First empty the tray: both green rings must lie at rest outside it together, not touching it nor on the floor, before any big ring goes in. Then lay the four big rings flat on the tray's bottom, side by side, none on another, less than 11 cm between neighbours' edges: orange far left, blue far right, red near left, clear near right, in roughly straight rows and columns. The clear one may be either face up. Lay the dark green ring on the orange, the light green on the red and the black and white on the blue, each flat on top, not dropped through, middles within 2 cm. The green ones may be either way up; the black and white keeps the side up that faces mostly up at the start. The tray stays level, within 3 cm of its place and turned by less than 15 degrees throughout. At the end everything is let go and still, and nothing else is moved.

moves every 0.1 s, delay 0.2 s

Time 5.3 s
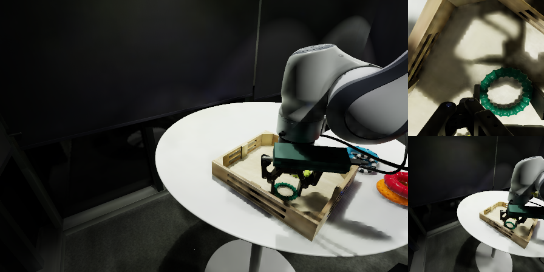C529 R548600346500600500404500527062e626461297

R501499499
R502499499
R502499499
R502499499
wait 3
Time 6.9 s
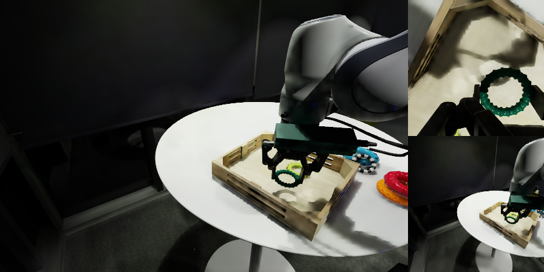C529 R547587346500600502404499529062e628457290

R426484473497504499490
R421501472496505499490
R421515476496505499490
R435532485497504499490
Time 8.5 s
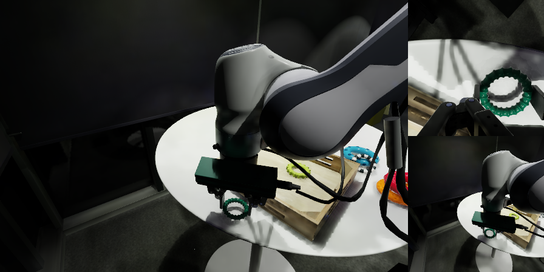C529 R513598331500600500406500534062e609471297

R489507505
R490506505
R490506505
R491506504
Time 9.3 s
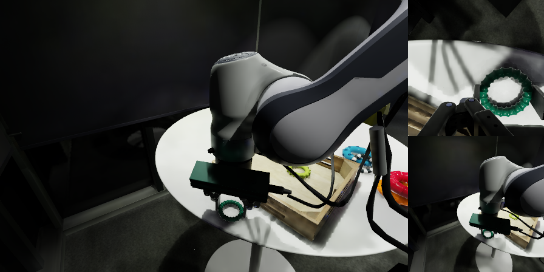C529 R511601332500600500406500535062e607474298

R503498499
R503498499
R503498499
R503498499
R503498499
R502498499
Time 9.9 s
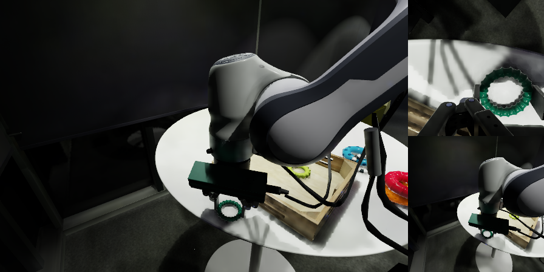C529 R510601333500600500406500535062e606475299

R502498499
R502498499
R501499499500500500516
R501499499500500500516
R501493499500500500516
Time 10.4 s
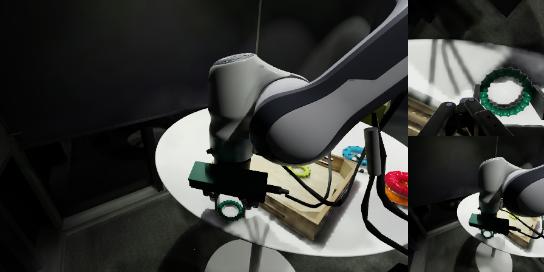C529 R510601333500600500406500535062e606475299

R501487499500500500510
R501471499
R501458498
R501452497
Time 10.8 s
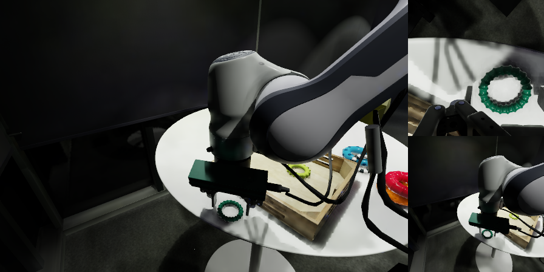C529 R511600333500600500406500535078e607473298

R502451497
R512464504498498501507
R522477511497496501507
R541491522496493501505
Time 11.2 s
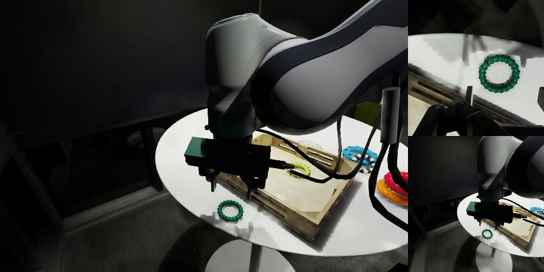C529 R511586333501600503407500536079e610468294

R557500530496492501500
R572504537496490501500
R578504540497488502500
R580503541498487503500
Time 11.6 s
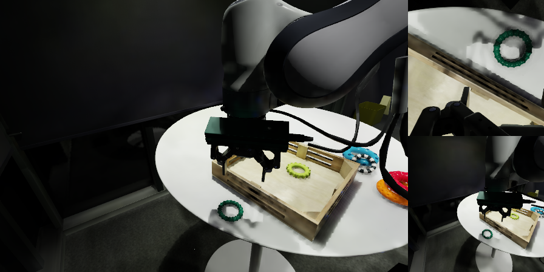C529 R521582341503600502405502531085e616464293

R580502540499487504500
R574502536499488504500
R567502532499489504500
R554501525499490504500
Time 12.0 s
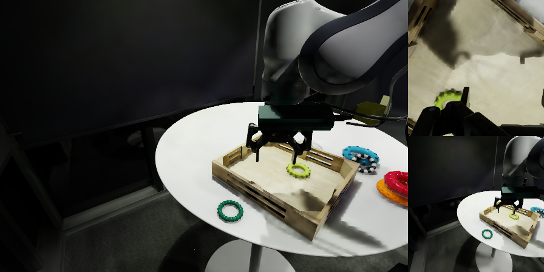C529 R545583356504600500402503521085e626460294

R543501520500491504500
R529501513500493504500
R519502508500495504500
R509502502500496504500
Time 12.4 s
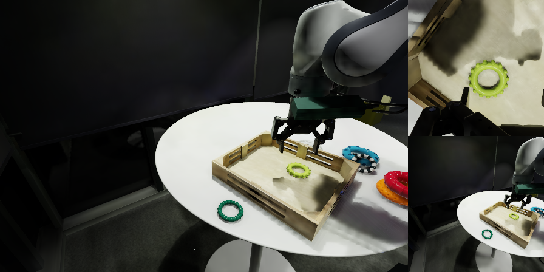C529 R562583366503600500401503514085e632457294

R503502500500497504500
R500502498500498504500
R499501499500498504500
R499501499500498504500
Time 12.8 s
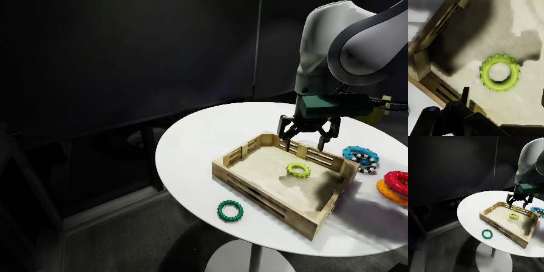C529 R565583367503600500401503511085e634456293

R499501499500498503500
R501501499500498503500
hold
hold
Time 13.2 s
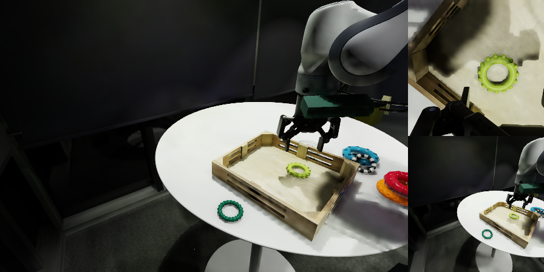C529 R565583367502600500401502510085e634456293

hold
hold
R498500499
R498500499
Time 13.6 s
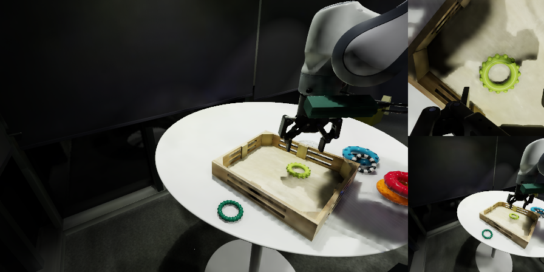C529 R566583367500600500400500509085e635456293

hold
hold
hold
hold
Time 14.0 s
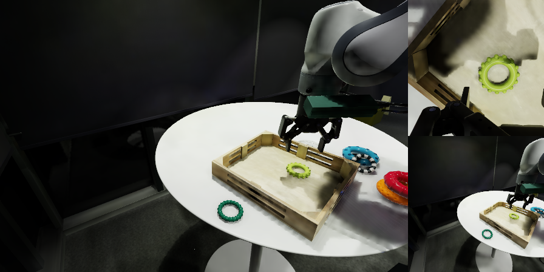C529 R565583367500600500400500509085e635456292

hold
R500506501
R500512501
R500525501
R499537502
R499542504
R500542505
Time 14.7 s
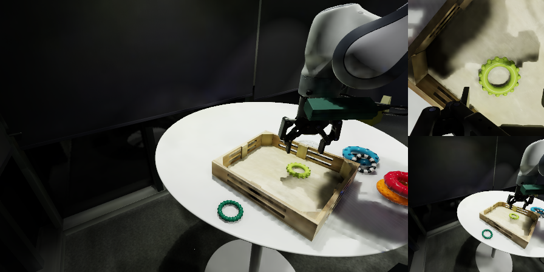C529 R565585366499600499400499509085e634456293

R499535506
R499528506
R498520506502501498500
R498515506502501498500
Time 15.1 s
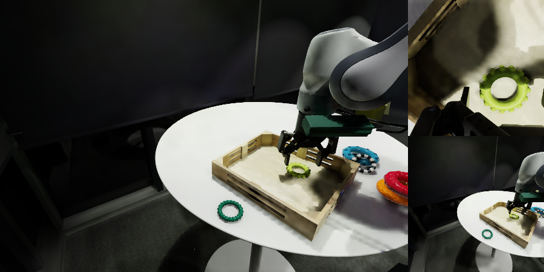C529 R566595366498600498400498508085e633460299

R497511505502501498500
R497509505502501498500
R498508506502501498500
R498507506503501498500
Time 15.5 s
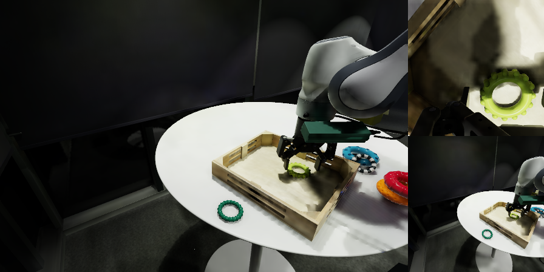C529 R566598366498600498400498508085e633461300

R498507506503501498500
R498507506502501498500
R498506504501501498460
R498503504501501499460
R498501504501501499460
